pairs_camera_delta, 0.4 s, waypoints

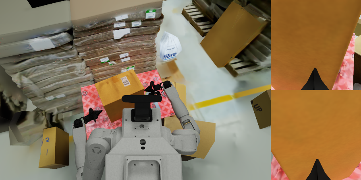R 86 5 1366, -96 23 17, -11 -85 51, 0. L -293 182 1266, 75 -41 51, 64 66 -41, 0. Camera 1452, -2 -50 -86

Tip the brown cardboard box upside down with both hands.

R: position x=+11 y=+18 z=+2 rotation rx=+0.7 ry=+0.5 rz=+0.9 | L: position x=+11 y=+19 z=+4 rotation rx=+0.8 ry=-0.3 rz=-0.5
